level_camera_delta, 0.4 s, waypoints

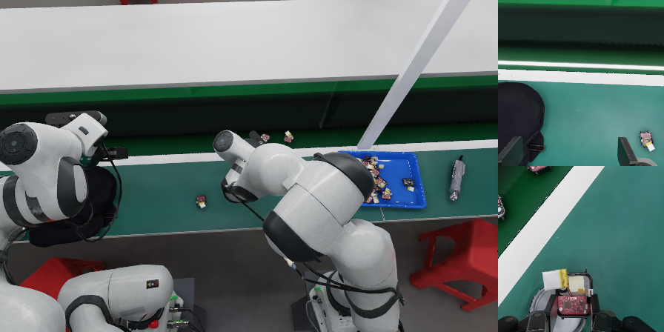R 46 1060 566, 34 91 22, 60 -2 -80, 35. L -389 727 425, -4 89 46, 100 0 9, 90. Camera 1113, 1 88 48, 100 -1 0

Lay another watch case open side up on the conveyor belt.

R495509520523499473485
